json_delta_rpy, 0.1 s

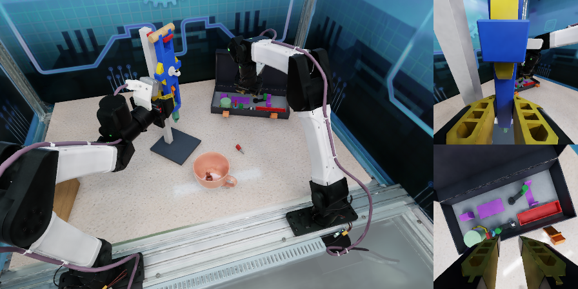R 503 -257 107, 32 -24 -92, -64 -77 -2, 31. L 363 61 259, 70 -72 1, -72 -70 0, 22. Camera -225 73 694, 64 -17 -75, -26 -96 0

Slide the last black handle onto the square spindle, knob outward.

{"right": {"position": {"x": 8.7, "y": -5.7, "z": -1.7}, "rotation": {"roll": -0.2, "pitch": -0.6, "yaw": -0.9}}, "left": {"grip": 0.00}}
